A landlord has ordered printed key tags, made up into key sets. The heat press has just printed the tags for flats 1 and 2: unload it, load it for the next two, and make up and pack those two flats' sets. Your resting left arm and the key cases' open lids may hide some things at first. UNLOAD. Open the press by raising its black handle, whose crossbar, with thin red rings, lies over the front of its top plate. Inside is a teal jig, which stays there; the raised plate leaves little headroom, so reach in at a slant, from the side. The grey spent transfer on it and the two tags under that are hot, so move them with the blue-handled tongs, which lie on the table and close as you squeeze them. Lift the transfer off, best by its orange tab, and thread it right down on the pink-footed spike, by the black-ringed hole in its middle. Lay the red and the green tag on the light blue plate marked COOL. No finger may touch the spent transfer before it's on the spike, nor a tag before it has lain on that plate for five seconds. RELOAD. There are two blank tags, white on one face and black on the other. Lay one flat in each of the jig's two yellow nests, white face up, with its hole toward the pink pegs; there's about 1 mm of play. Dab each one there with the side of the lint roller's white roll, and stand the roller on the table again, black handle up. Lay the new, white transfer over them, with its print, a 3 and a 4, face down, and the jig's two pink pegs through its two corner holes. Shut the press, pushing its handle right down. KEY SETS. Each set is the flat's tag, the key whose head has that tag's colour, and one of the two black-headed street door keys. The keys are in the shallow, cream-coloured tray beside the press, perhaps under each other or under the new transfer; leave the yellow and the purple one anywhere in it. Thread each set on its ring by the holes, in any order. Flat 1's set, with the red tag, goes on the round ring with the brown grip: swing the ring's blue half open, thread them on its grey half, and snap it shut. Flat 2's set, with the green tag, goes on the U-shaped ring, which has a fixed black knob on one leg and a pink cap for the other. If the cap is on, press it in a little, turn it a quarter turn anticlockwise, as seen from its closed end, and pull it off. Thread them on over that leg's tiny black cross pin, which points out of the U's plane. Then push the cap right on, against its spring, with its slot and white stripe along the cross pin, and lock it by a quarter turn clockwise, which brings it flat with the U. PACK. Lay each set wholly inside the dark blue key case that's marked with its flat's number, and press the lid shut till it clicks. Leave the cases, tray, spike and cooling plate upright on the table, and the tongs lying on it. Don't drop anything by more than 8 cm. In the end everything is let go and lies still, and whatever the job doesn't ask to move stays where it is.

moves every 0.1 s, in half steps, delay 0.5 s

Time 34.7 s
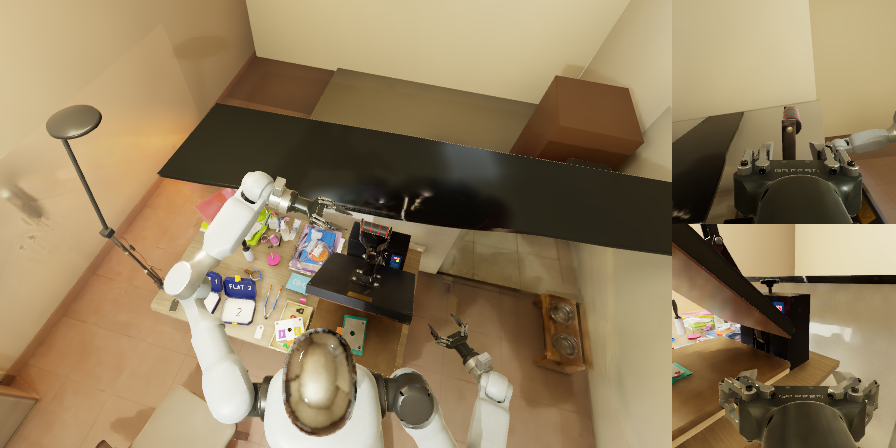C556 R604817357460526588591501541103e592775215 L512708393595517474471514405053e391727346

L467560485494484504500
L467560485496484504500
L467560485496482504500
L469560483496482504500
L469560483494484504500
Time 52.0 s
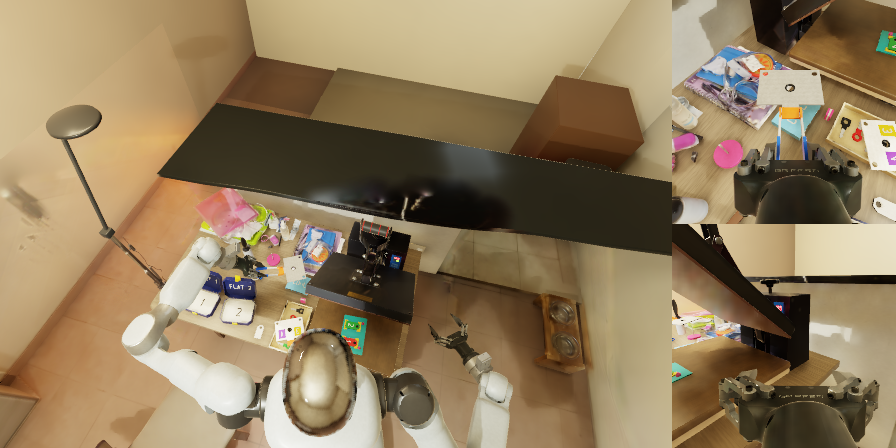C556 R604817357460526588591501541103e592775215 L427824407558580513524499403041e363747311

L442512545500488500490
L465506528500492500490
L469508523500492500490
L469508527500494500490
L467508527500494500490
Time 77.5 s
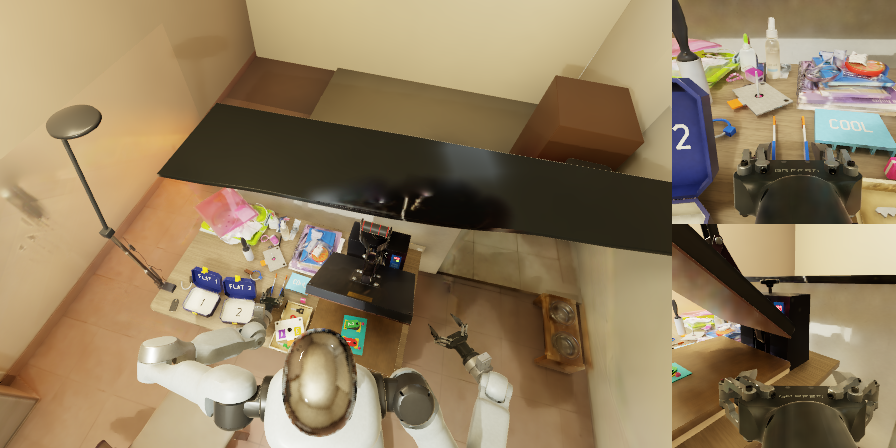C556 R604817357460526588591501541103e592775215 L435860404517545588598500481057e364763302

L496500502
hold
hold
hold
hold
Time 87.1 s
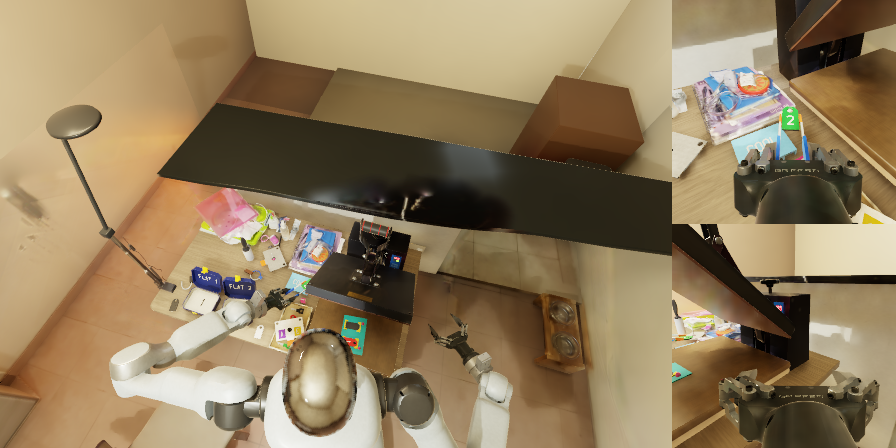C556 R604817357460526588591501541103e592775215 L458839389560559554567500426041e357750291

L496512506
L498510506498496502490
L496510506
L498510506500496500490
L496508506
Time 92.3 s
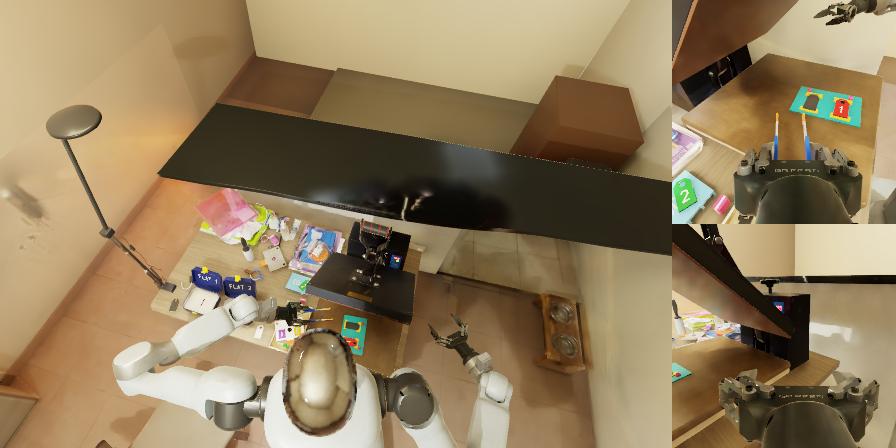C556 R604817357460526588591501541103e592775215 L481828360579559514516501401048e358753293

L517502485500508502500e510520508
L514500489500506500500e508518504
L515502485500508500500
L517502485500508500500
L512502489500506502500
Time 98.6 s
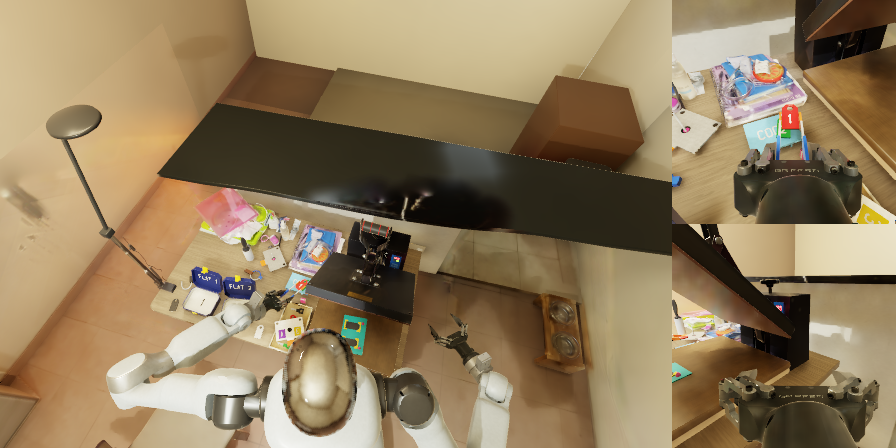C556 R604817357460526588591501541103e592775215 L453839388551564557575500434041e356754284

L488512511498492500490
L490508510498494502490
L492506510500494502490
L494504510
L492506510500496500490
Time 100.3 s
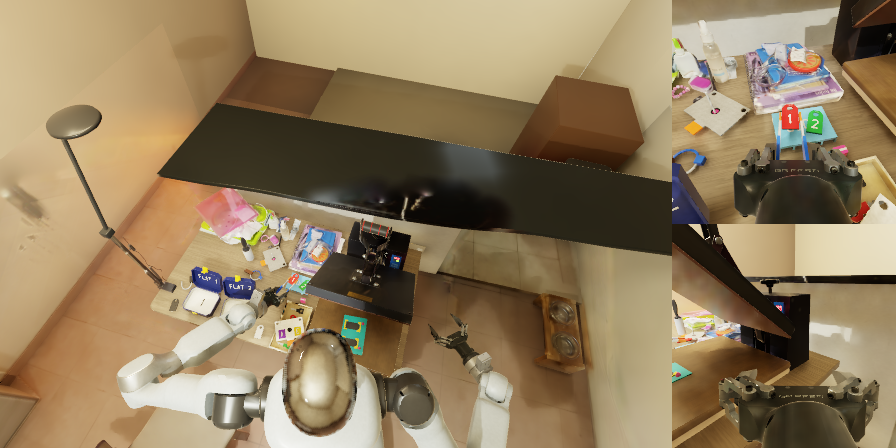C556 R604817357460526588591501541103e592775215 L446846396539565565585501448041e359761286

L500510500
L500512500
L502514498
L502508498
hold
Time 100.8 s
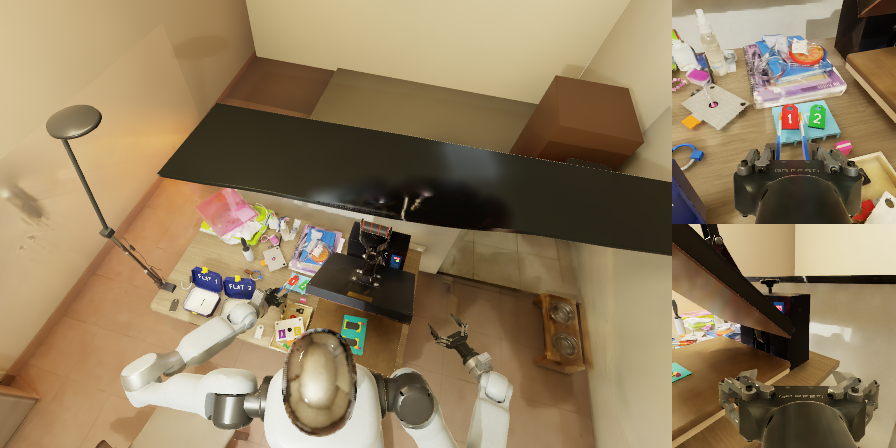C556 R604817357460526588591501541103e592775215 L445850397538567564585501448041e360763287

L500502500500500502514
L500502500500500502506
hold
hold
hold
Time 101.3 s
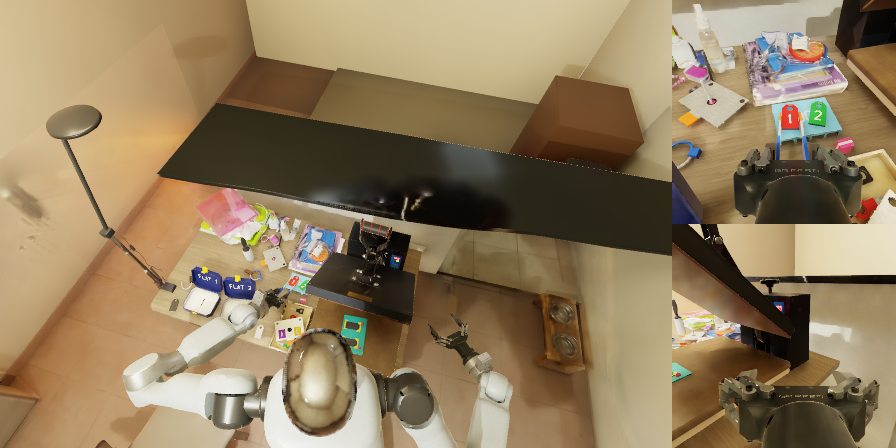C556 R604817357460526588591501541103e592775215 L445852397538567564585501448041e361764287

hold
hold
hold
hold
hold
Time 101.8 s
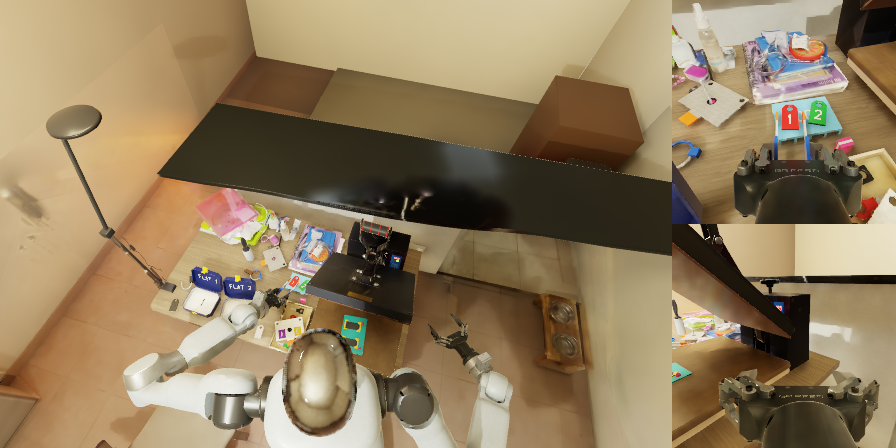C556 R604817357460526588591501541103e592775215 L445853397538567564585501448048e361764287

L500476496
L498454494
L484456505508490496500
L474474509516482491500
L468510503518478491500
L464524510518474491500
L466542508516474491500
L472546505514478493500
L476542501510482496500
L484536501506490498500e517534485
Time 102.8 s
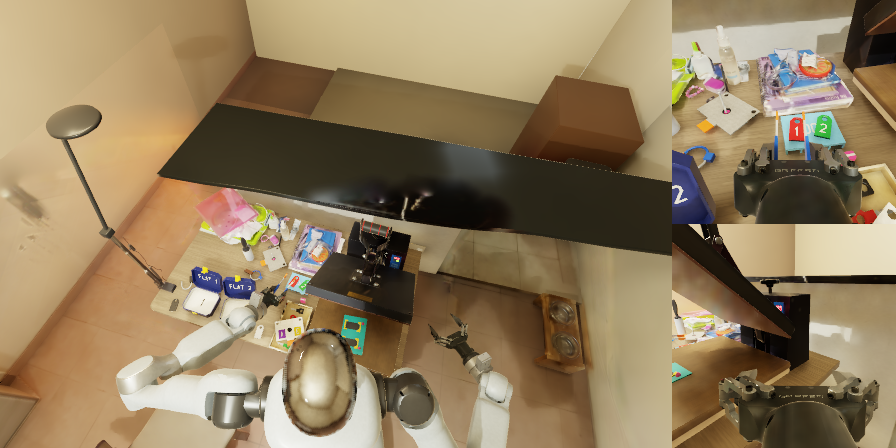C556 R604817357460526588591501541103e592775215 L442845398534560572590502456048e359762284

L490532500e514526489
L490526502500496500500
L490518502
L494516500
L494516500502498500500
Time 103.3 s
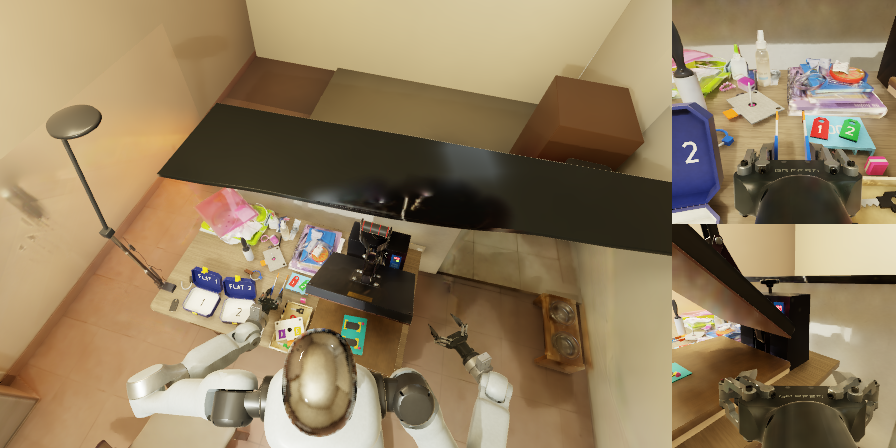C556 R604817357460526588591501541103e592775215 L436853400523548585597500474048e363770280

L498514500
L498516496
L496512498
L496512498
L496508498
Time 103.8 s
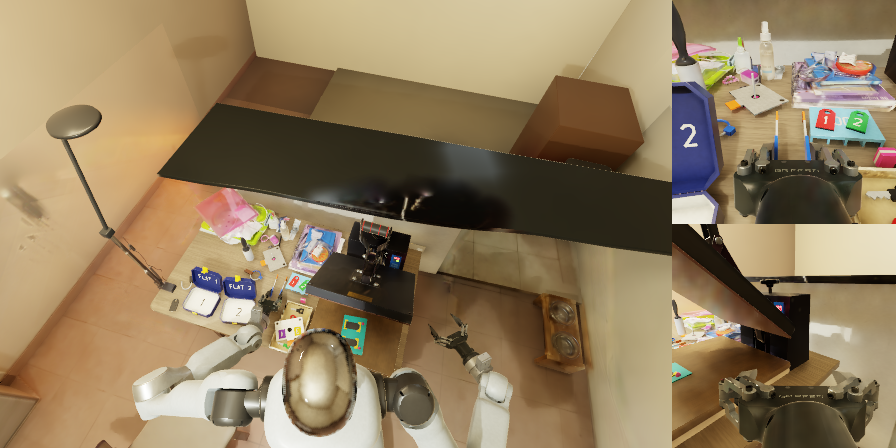C556 R604817357460526588591501541103e592775215 L435858400521547586597500476048e365774279

L498504498
L498504498498500500512
L498502500498500500512
L498502500500500500508
hold
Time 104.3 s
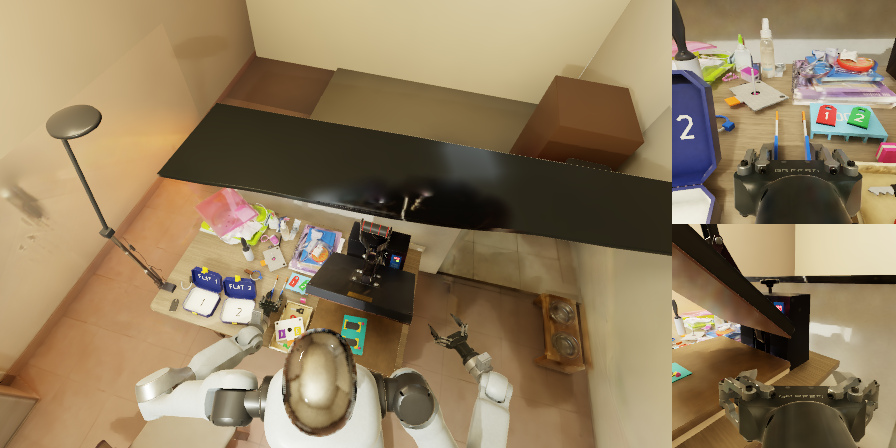C556 R604817357460526588591501541103e592775215 L435860400521546586597500476048e366776279

hold
hold
hold
hold
hold
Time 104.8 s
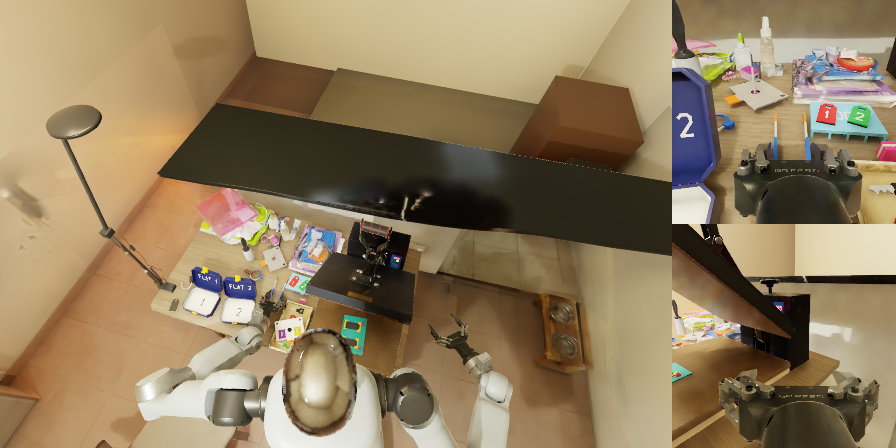C556 R604817357460526588591501541103e592775215 L435861400521547586597500476058e366775279

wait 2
L500470498
L500440498
L495440476498500498487
L494460452496500498487
L489482436494500500491
L491490434494500500500
L487496435492498500500e483458475
L487498433492498500500e485458477
L487496435492498500500
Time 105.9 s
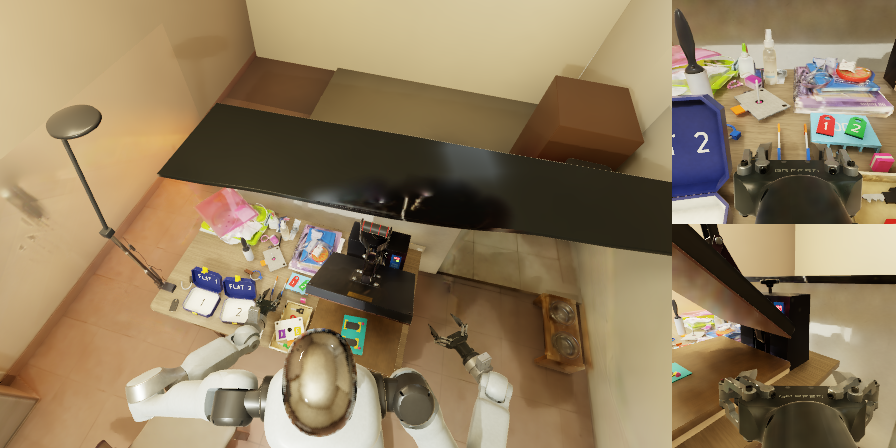C556 R604817357460526588591501541103e592775215 L433853397520548585597500477052e362769278

L485496437492500500500
L487496437494500500500
L483500433492498502500
L487500431492500500500
L485498435492500500500
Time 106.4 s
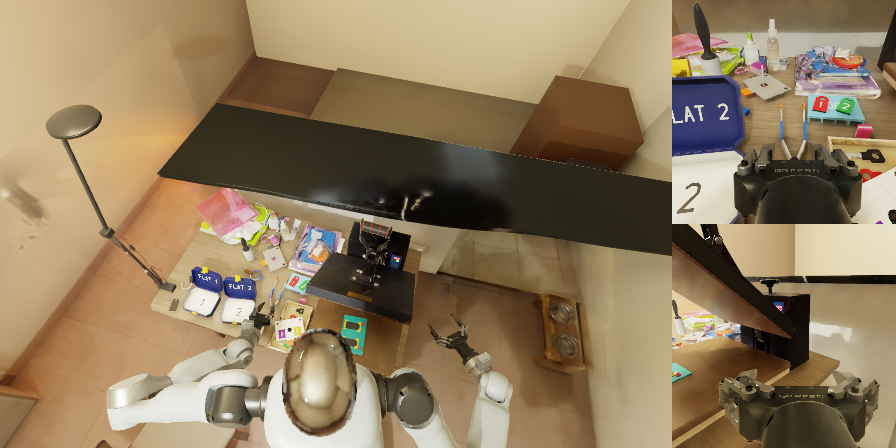C556 R604817357460526588591501541103e592775215 L429851380518554582598500478046e357756272

L483500435492498502500
L485498435492498500500
L487500439492500500500
L486500449494500500500
L490500458496500500500
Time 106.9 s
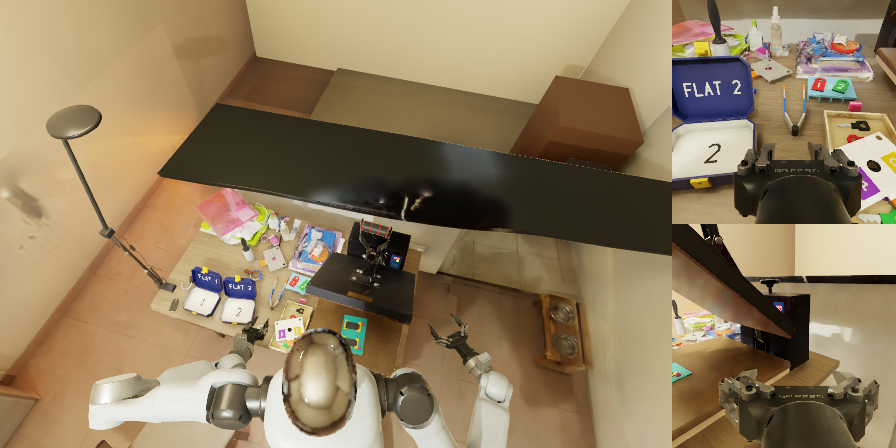C556 R604817357460526588591501541103e592775215 L424851363517559579598500479046e353742272

L495500476
L497498482498500500500
L495496480498498500500
L495498478
L499498484498500500500
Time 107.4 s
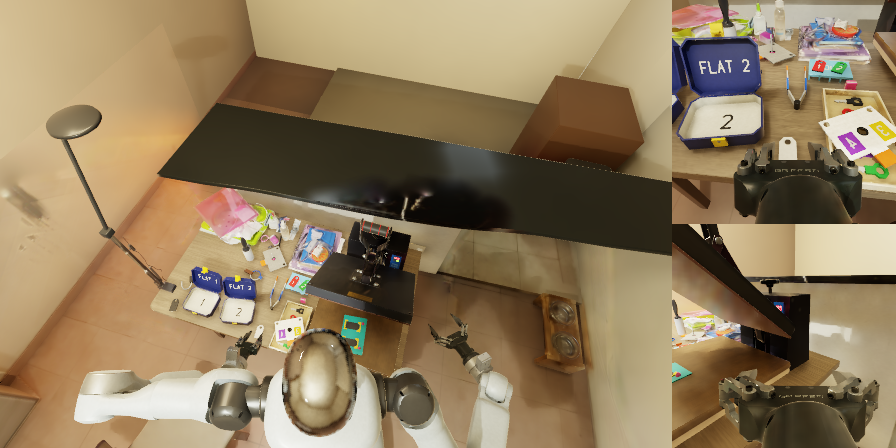C556 R604817357460526588591501541103e592775215 L419851349516564575598500480046e352732275

L495500486
L495498488
L495500486498500500500
L497498486
L500498490
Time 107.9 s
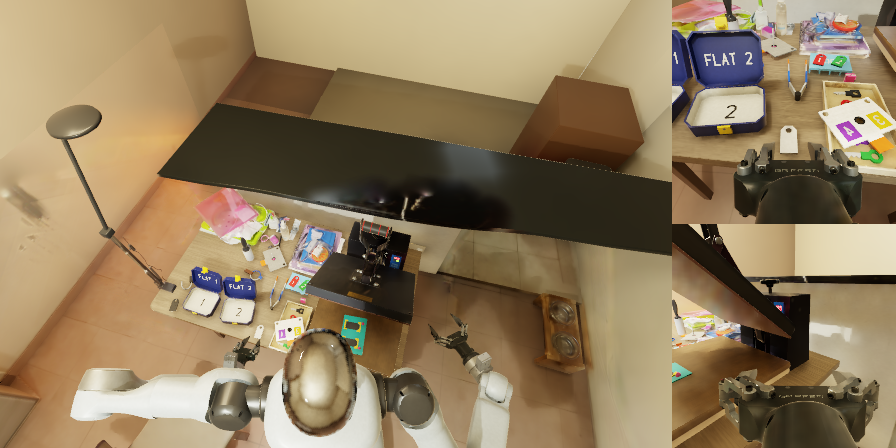C556 R604817357460526588591501541103e592775215 L418851344515565574598500480046e352729276

L500498496
hold
hold
hold
hold
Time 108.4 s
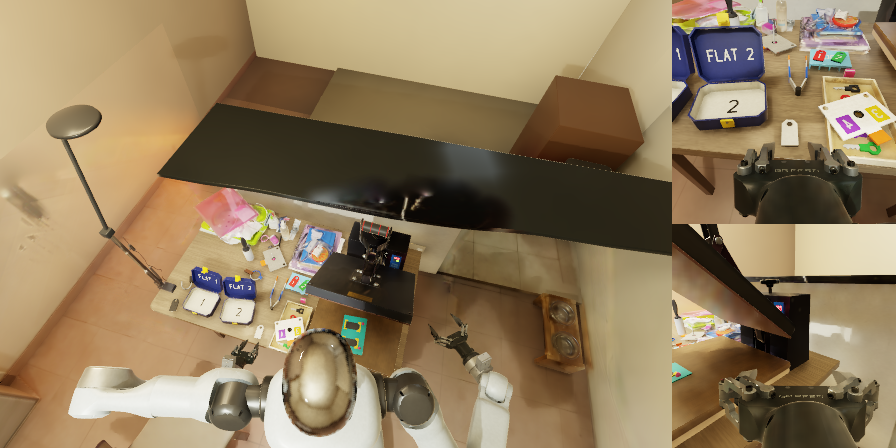C556 R604817357460526588591501541103e592775215 L417852340515566573598500480046e352727276

L503514514
L505528530
L504532538
L502526534
L501522526
L501518522
L499516518
L499512516
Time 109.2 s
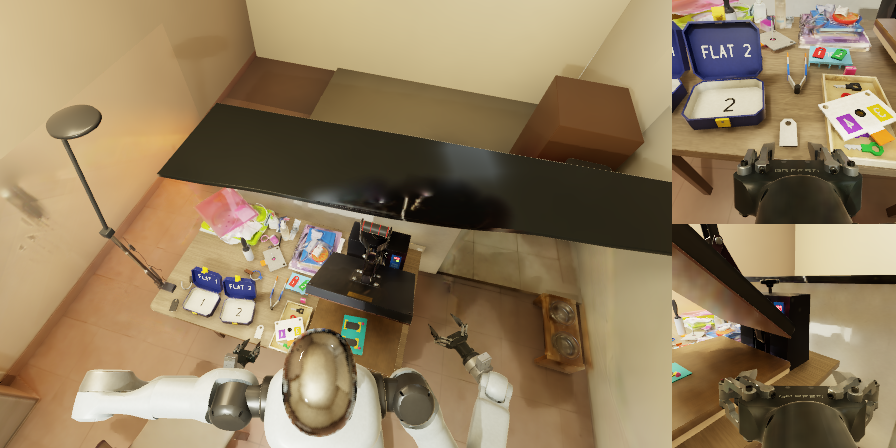C556 R604817357460526588591501541103e592775215 L418855343515566573598500480046e352731275

L501510512
L500508510
L500508510
L500510510
L500512510
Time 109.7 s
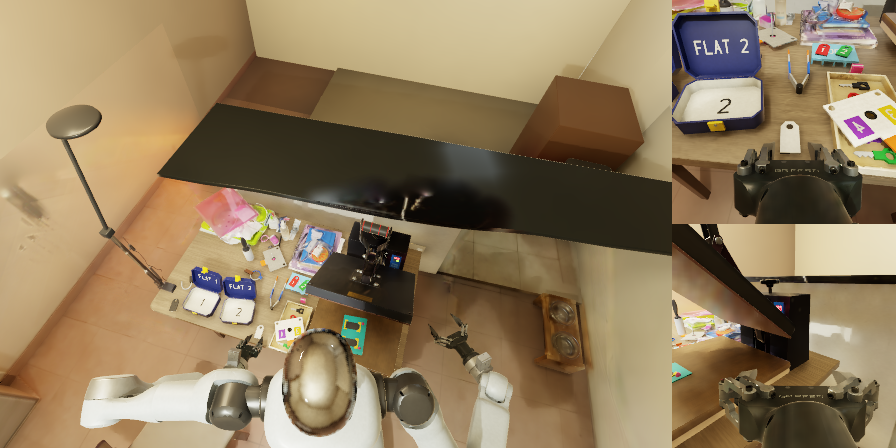C556 R604817357460526588591501541103e592775215 L419860349515566573598500480046e353739272

L500508508
L498502506
L500500502498500500471
L500500502498500500471
L500500500500500500480
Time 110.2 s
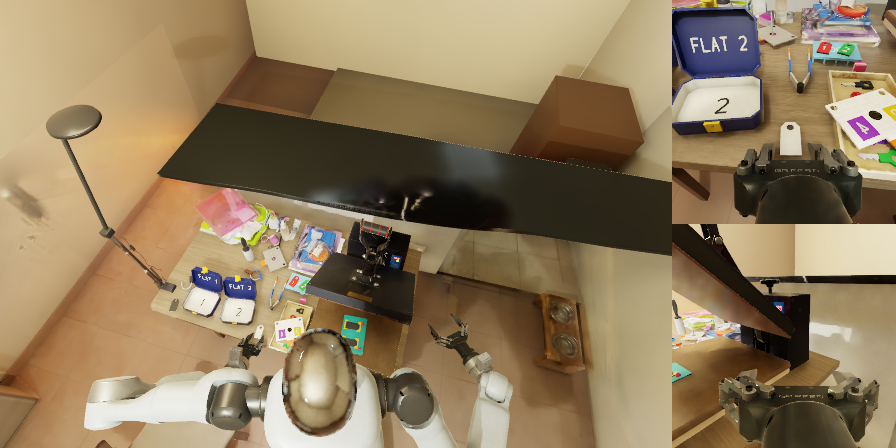C556 R604817357460526588591501541103e592775215 L419862351515566573598500480046e353741272

L500500500500500500489
L500502500500500500489
L500502500500500500489
hold
hold
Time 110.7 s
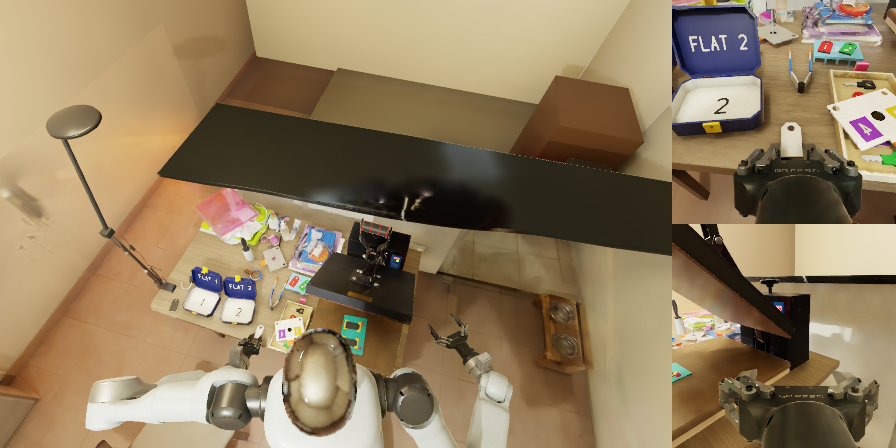C556 R604817357460526588591501541103e592775215 L419863351515567573598500480029e353741272

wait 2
L502470500500502500490
L506440500
L534434502502514500490
L562446503502526498490
L566458505502528498490
L564462507502528498490
L564464503502528498490
L560464505502528498490
L564466505502528498490
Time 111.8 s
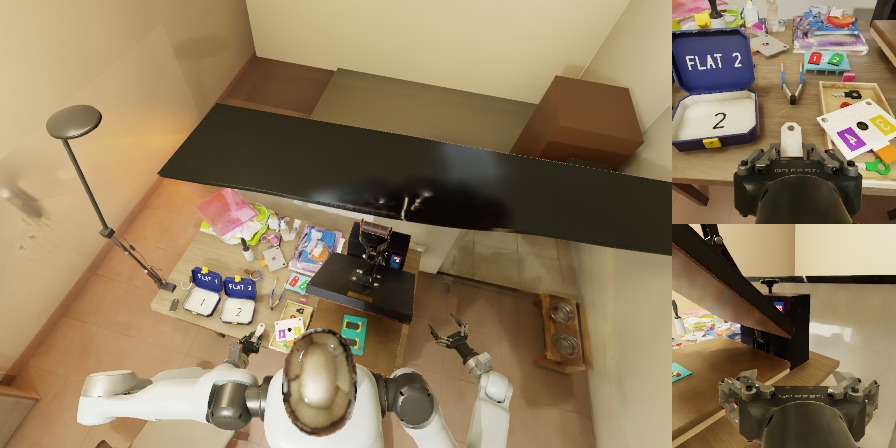C556 R604817357460526588591501541103e592775215 L423854351520567572596500473029e352734274

L562464507504528500490
L564466505502528498490
L566466505502530498490
L566466507504528498490
L566466507504528498490
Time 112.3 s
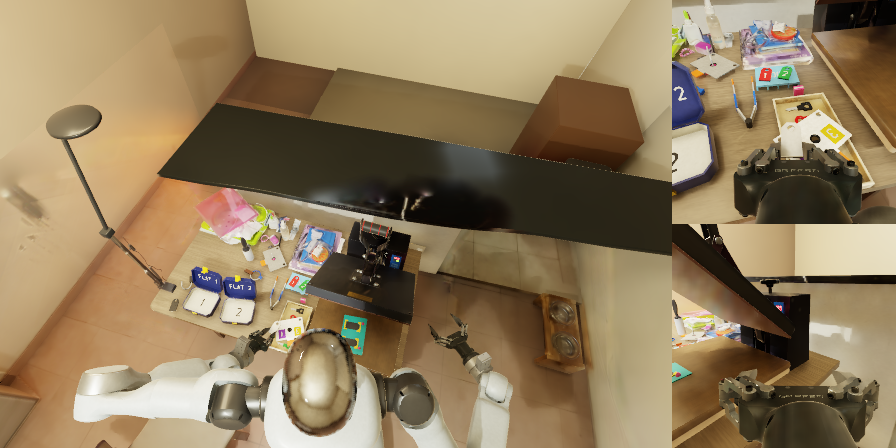C556 R604817357460526588591501541103e592775215 L439846351539566564586499449029e352730275

L568470505502530498490
L566470507502528498490
L564476509504528498490
L564482507504530498490e516586495
L564486509502530500490e524598501
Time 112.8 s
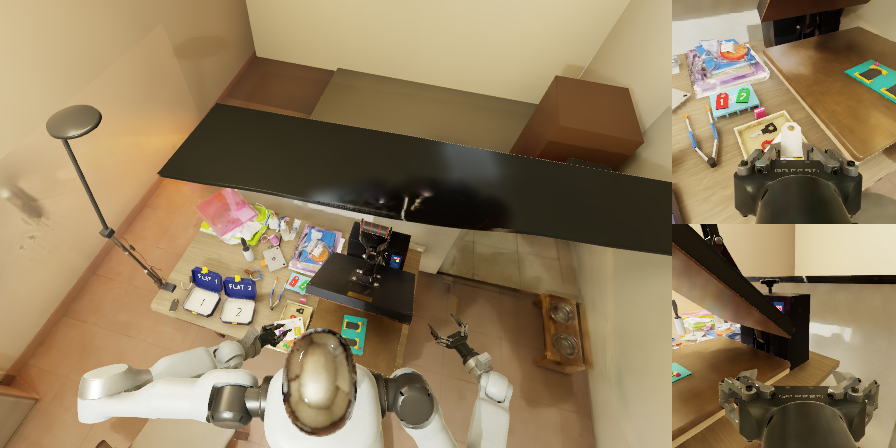C556 R604817357460526588591501541103e592775215 L456838352555565552569499428029e352734275

L564488509502528500490
L565490511502528500490
L564496507502528500490
L566496509502530500490
L566498505500530500490
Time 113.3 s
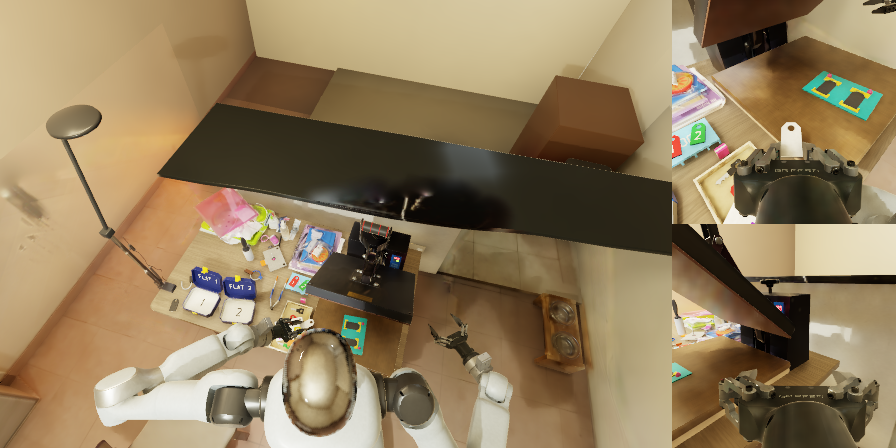C556 R604817357460526588591501541103e592775215 L474833352569564534546498411029e355750275

L564498507502530500490
L564500505502530500490
L564500507500528502490
L560500507500528502490
L536500508502518500490
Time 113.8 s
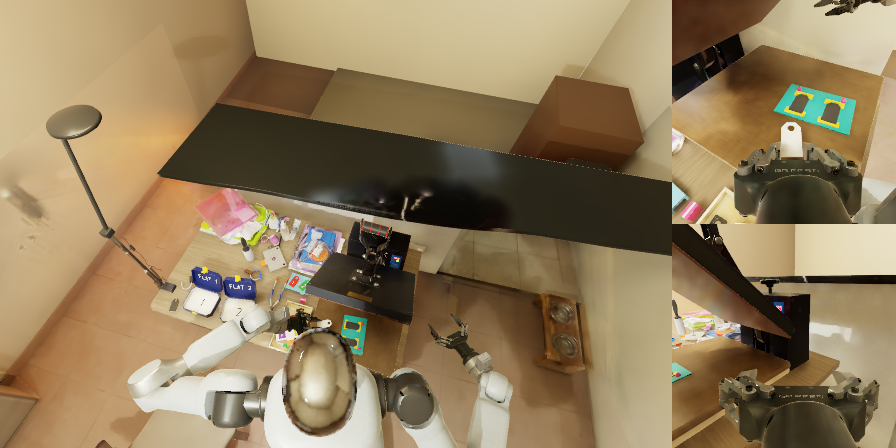C556 R604817357460526588591501541103e592775215 L492832352576564514519499402029e365771286

L528506509502512500490
L532508503500514502490
L536502504500514500490e530500547
L524504507502510500490e520496535
L514510505
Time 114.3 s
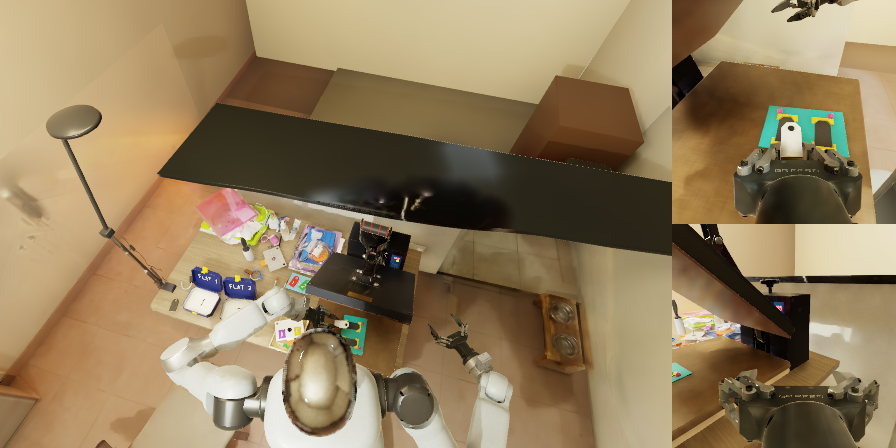C556 R604817357460526588591501541103e592775215 L508831353577564494492500400029e377782304

L510512504
L508512504
L508510506
L508510504
L508510504
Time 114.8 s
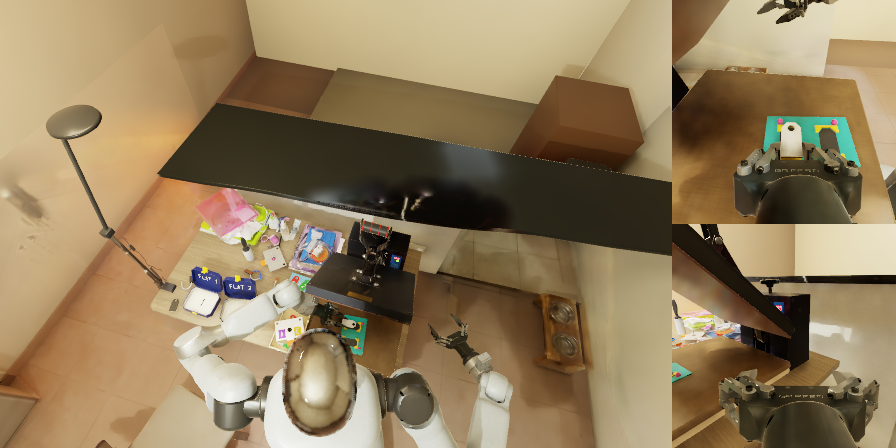C556 R604817357460526588591501541103e592775215 L515833353575564486482500402029e384783313

L508508504e505494514
L504506502e503492512
hold
hold
hold
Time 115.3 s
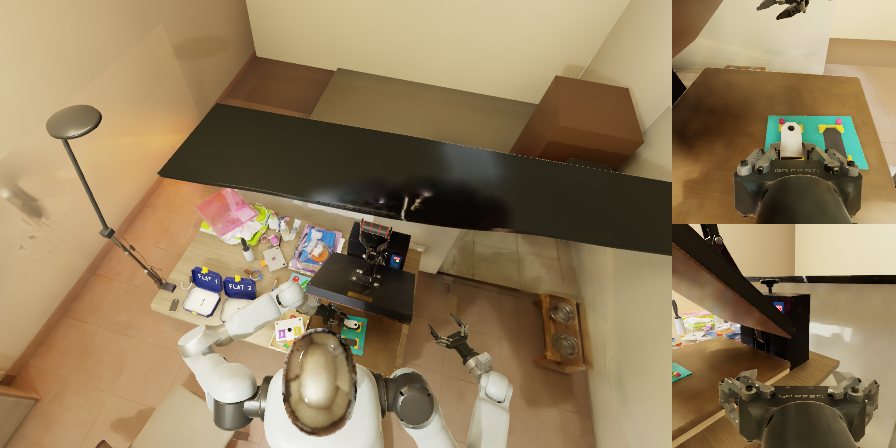C556 R604817357460526588591501541103e592775215 L518836354575564486482500402029e386784315

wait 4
L502504498500502506490
L502510496501502512490
L506508496501502512490
L506508494500502506490
L504506496
L504506498
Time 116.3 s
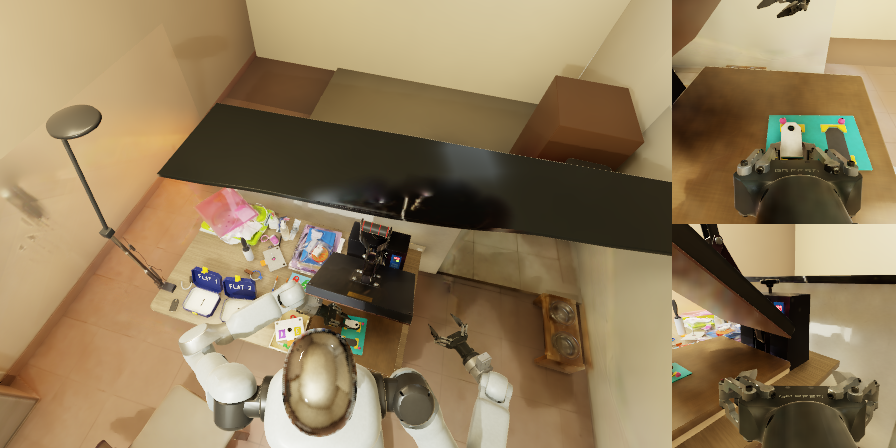C556 R604817357460526588591501541103e592775215 L518837355575565486482500402029e387783316

L506504498e498492508
L508502498500500498490e498492508
L506502498
hold
hold
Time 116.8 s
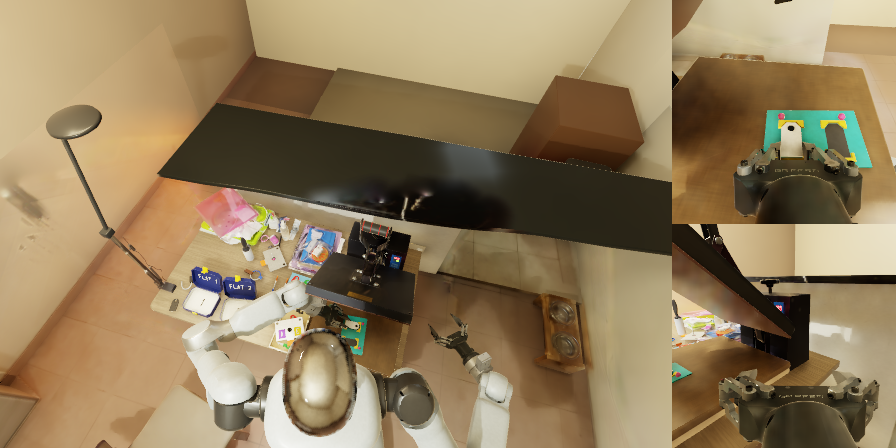C556 R604817357460526588591501541103e592775215 L519839354570570486481499402029e388783319

L502502500500500498514
L502502500500500498513
L500502500498500500510
hold
hold
